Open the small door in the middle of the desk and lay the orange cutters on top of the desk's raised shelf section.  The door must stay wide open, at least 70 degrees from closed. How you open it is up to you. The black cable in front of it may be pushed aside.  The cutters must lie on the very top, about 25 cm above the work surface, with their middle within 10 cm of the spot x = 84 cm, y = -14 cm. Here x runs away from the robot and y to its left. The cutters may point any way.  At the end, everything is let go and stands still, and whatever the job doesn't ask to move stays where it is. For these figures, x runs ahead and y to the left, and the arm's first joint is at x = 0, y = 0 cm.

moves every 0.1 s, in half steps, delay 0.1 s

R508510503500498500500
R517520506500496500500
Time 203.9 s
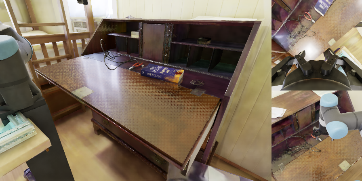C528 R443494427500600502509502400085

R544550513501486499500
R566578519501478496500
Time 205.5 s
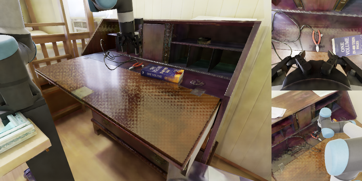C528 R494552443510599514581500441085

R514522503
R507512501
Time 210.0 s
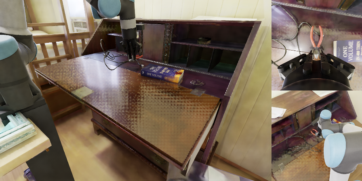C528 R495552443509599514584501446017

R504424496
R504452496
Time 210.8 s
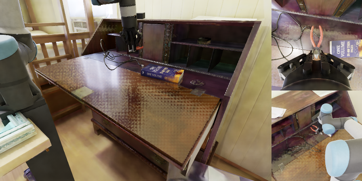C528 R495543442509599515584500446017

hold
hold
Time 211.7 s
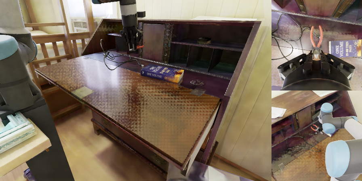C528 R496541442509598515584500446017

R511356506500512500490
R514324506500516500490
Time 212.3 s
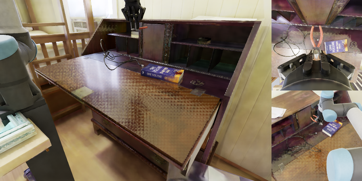C528 R499514443510598514579500439017

R581336574500524500490
R605372599499524501490
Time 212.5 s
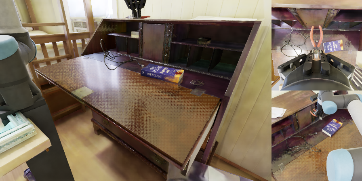C528 R503498446512598514575500434017

R626422623499524501490
R641462639499524501490
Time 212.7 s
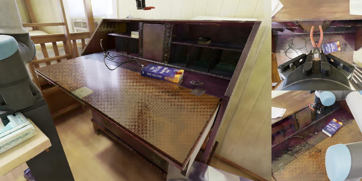C528 R510491452512598513571500430017

R651494649499524501490
R655514653500522500490
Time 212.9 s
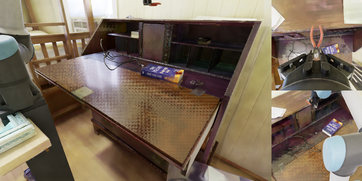C528 R519488461513598512568500427017

R644526644500518500490
R632532631500516500490
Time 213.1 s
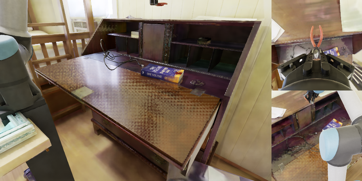C528 R526489467513598512565500424017

R604542606499510501490
R581548586499506501490
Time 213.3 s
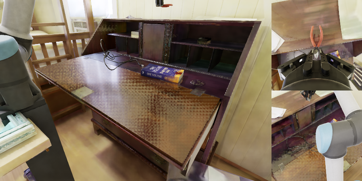C528 R536490477514598512562501422017

R559558563
R542568548
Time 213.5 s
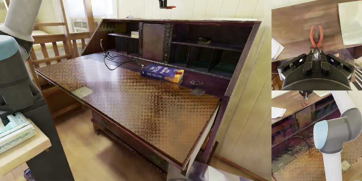C528 R541493482514598511561501421017

R528568534
R518568524
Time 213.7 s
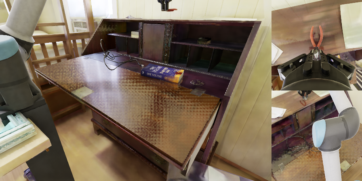C528 R543496484513598511561501421017

R510552516
R504540510
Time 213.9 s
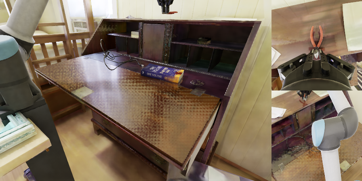C528 R544499485514598511561501421017

R501528507499500501533
R500520506499500501533
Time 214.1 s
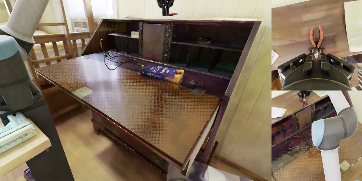C528 R545501486514598511561501421017

R499516504499500501533
R500514503499500501533
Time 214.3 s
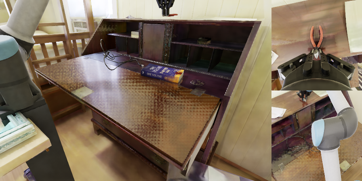C528 R545501486514598511561501421027

R500512503499500501523
R500510503500500500508
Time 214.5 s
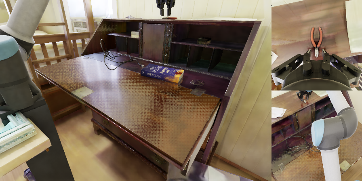C528 R545502486514598511561500421046

R499506501
hold
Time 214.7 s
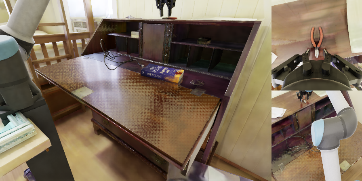C528 R545503486513599511561500421050

hold
R500496500
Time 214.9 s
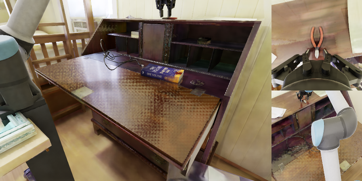C528 R545504486513599511561500421050

R500494500
R500492500
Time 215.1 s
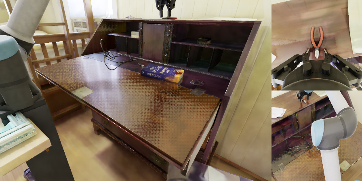C528 R545504486513599511561500421050

R500492500
R500492500
R500492500
R500494500
R500496500
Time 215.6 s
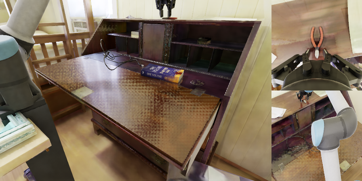C528 R545503486514598511561500421050

hold
hold
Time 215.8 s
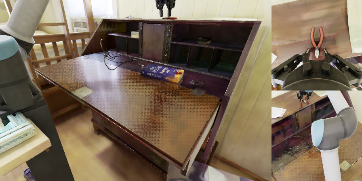C528 R545503486514598511561500421050

hold
hold
R499488496499500501535
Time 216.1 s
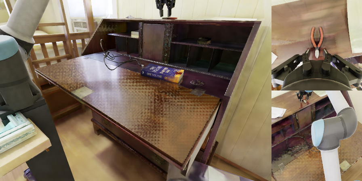C528 R545503486514598511561500421050

R496476496499500501535
R482450487499500501535
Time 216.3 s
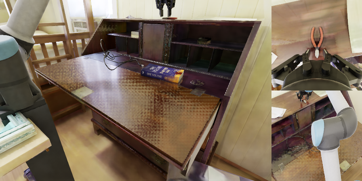C528 R544502486513598511561500421050

R466430480500500500535
R430432465504500493521
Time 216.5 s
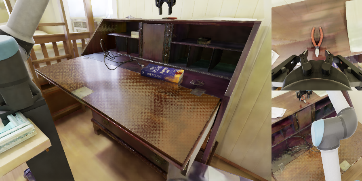C528 R544500486513599511561501421071

R397442452510500485507
R362466439520500472500
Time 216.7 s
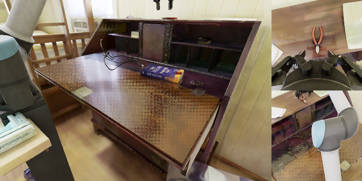C528 R540495484514598511561500421085

R335488429527500462500
R332526435534500455500
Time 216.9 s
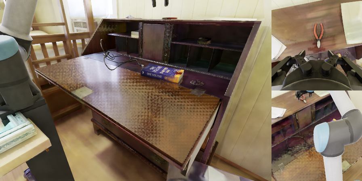C528 R533492481519597515561500421085

R338558440539502451500
R367606462542502445500
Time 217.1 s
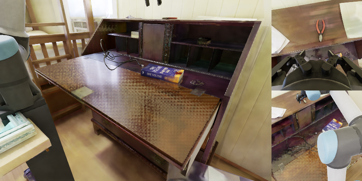C528 R523492477528594521561500421085

R396644479544502442500
R426676499546500441500
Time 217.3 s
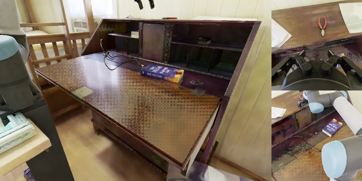C528 R513499474541586531561500421085

R449694514546500441500
R463692519540500447500
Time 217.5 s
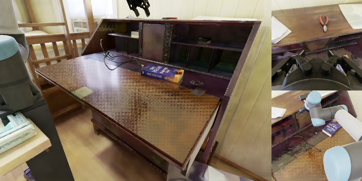C528 R511507474548580536561500420085

R470690524536500454500
R476662521527500465500
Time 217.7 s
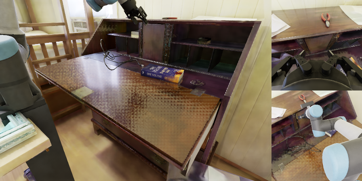C528 R509517476556571543561500420085

R479630515520500475500
R483588508511500486500
